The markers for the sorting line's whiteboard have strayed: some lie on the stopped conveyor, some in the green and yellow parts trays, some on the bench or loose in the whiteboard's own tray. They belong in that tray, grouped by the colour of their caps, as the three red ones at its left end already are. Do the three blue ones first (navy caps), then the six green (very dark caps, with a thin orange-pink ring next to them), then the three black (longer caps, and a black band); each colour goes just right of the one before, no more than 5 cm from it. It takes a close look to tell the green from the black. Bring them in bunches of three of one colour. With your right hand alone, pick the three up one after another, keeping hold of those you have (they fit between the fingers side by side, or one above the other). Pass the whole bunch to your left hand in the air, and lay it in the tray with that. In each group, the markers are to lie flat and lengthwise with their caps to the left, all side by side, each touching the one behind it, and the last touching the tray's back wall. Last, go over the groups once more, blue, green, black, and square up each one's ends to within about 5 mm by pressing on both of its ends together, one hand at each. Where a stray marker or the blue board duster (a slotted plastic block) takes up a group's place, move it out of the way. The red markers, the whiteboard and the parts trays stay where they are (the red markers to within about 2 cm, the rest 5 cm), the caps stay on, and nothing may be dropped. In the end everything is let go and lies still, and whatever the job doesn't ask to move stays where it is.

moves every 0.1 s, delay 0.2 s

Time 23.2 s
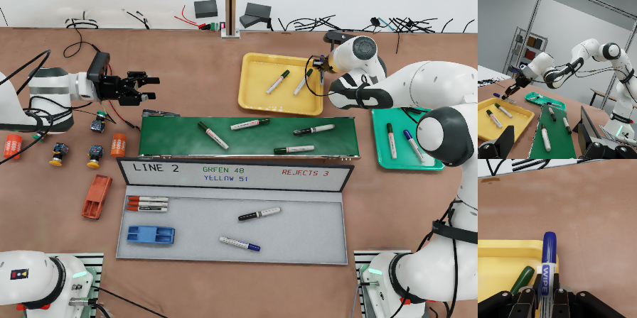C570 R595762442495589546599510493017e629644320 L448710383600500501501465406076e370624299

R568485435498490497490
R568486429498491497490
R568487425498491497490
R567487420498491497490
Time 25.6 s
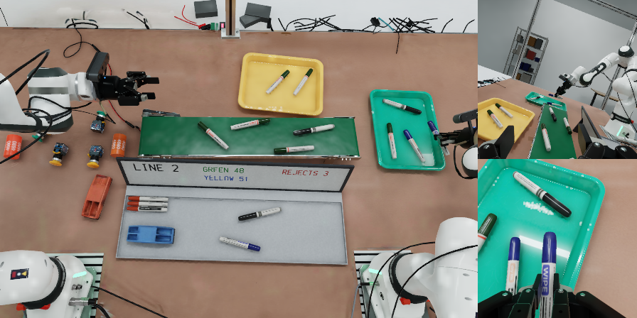C570 R690758368485589543595500533017e689626256 L447710383600500501501465406076e370624299

R503499495
R506498497
R505498497
R504498498
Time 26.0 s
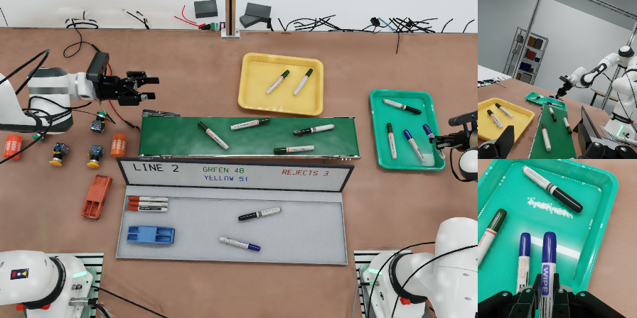C570 R688759366484589542594502533017e689626256 L447710383600500501501465406076e370624299

R502499499
hold
hold
hold
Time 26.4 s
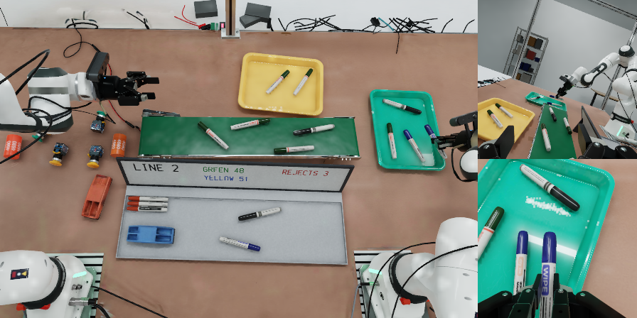C570 R689759365485590542594500533017e688625256 L447710383600500501501465406076e370624299

hold
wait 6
R496505504
R493511507
R491516509500500501490
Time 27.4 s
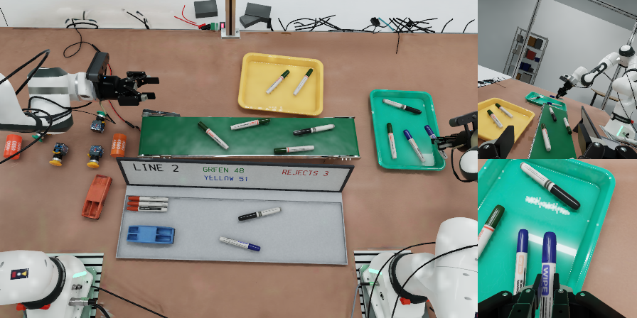C570 R689759365485590541594500534017e688625257 L447710383600500501501465406076e370624299

R491518511
R493521512501499500490
R496524513
R499522511
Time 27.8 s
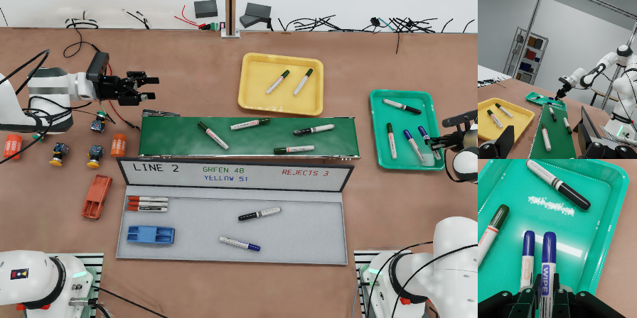C570 R685763366484590540594501535017e688625261 L447710383600500501501465406076e370624299

R500520509
R501515508
R502512506
R503509505
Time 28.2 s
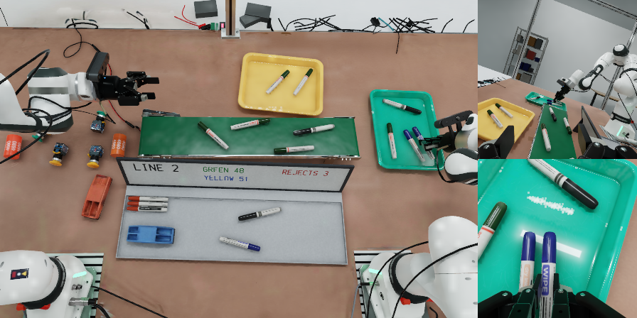C570 R683768368485590540594500535017e688627268 L447710383600500501501465406076e370624299

R502508504
R502507504
R501507504
R501507504
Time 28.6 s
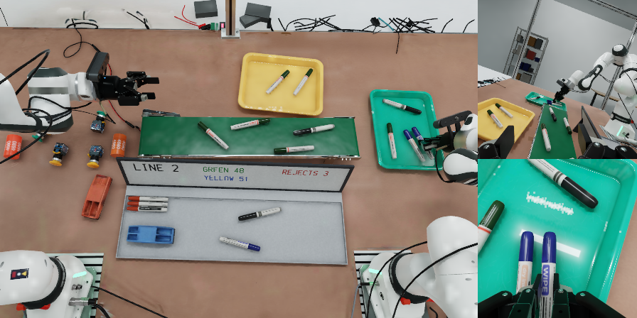C570 R684769368486590540594499535017e688627270 L447710383600500501501465406076e370624299

R500507504
R499506505
R498505504
R498503503
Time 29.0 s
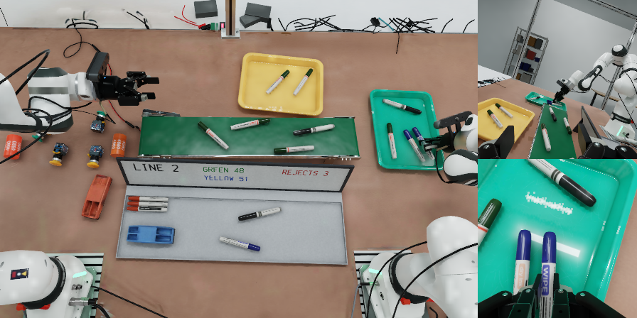C570 R684770368486590540594499535017e688628270 L447710383600500501501465406076e370624299

R499501502
hold
hold
hold
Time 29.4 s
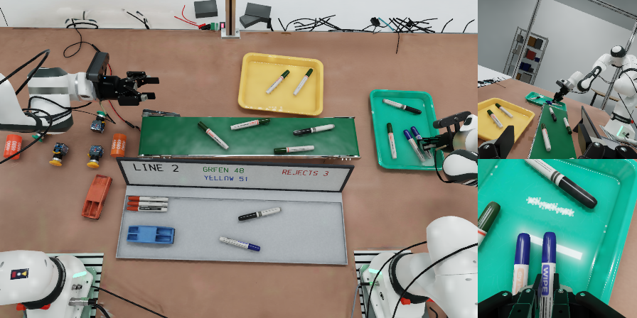C570 R684771370484590542594501535017e690630270 L447710383600500501501465406076e370624299

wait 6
R500495498499500499514
R500490498499500499507
R500480498499500499507
R501470497
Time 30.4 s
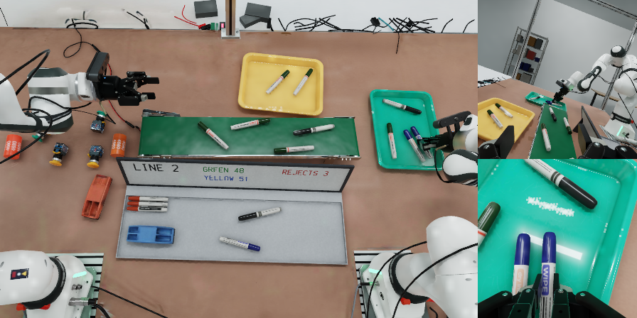C570 R684771370484589542594501535020e690630270 L447710383600500501501465406076e370624299

R501475493490500496540
R499483488482501493540
R498491488479502492540
R497491492480502491538
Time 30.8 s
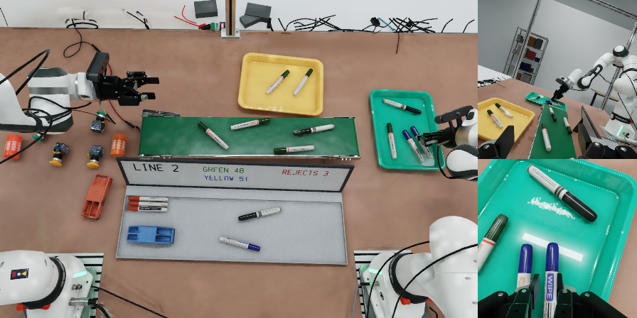C570 R682766371483590539593501537031e689628268 L447710383600500501501465406076e370624299

R498491495482502491525
R499491495483502491512
R501493494484503492500
R502494494485503492500
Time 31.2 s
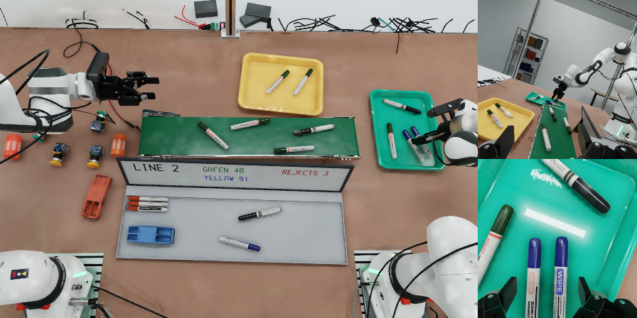C570 R679765370489597522593502537075e682623272 L447710383600500501501465406076e370624299

R502495494485503493500
R502495494485503493500
R503497495489502495500
R504499496493502496500
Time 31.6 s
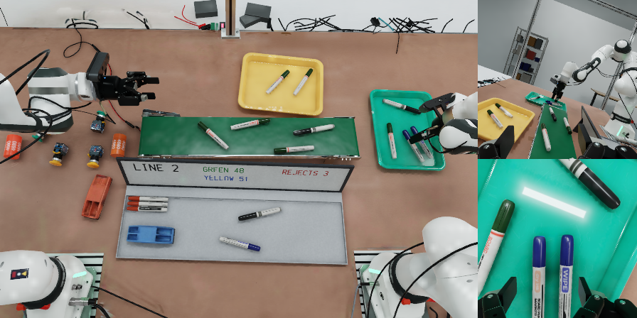C570 R678765369495600508593502537075e677622277 L447710383600500501501465406076e370624299

R506514496496502497500
R507529495497502498500
R506526496498502499500
R501520501
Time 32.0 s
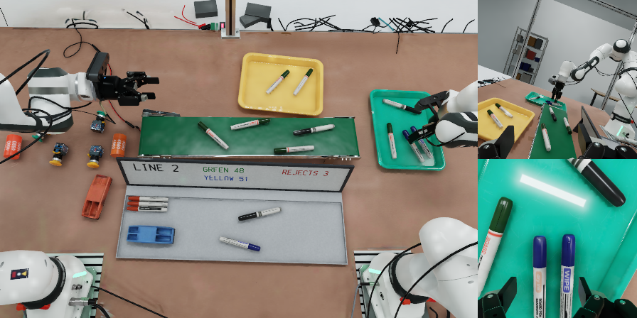C570 R678767368499600501593500536075e675622281 L447710383600500501501465406076e370624299

R500512504
R502506505
R503504505
R502504504
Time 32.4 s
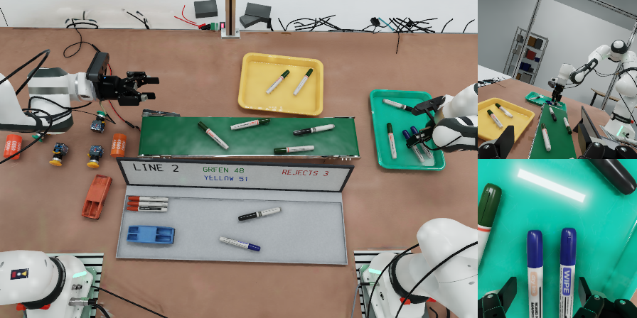C570 R679772367500600499593500536075e676624283 L447710383600500501501465406076e370624299

R501504503
R500504503
R500504502
R500504502
R500504502
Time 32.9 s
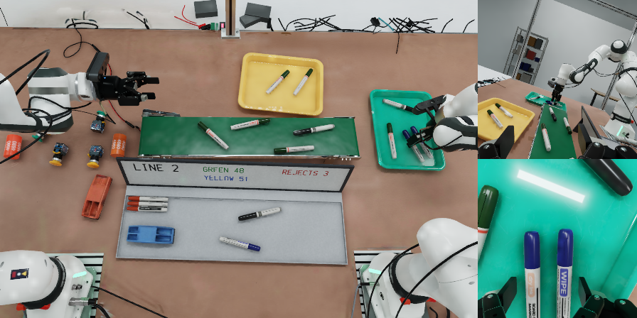C570 R679772368500600500594500535075e677625283 L447710383600500501501465406076e370624299

R500502502
hold
hold
hold
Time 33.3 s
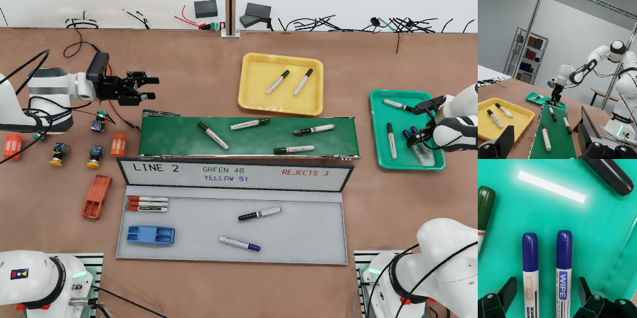C570 R679773368499600500594501535075e678626284 L447710383600500501501465406076e370624299

hold
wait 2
R500499499500500499460
R500499499500500499460
R500499499500500499460
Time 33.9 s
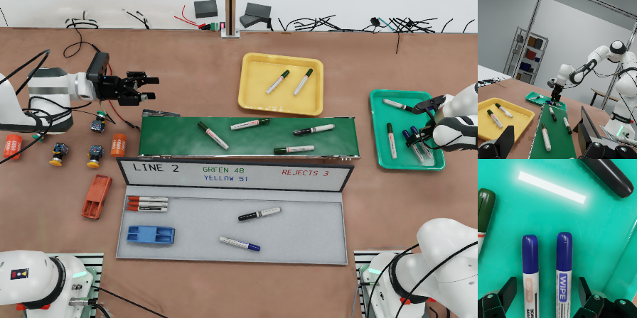C570 R679773368499600500594501535075e678626284 L447710383600500501501465406076e370624299

R501499498500500500460
R501499498500500500460
R500500497499500500464
R500500497499500500465
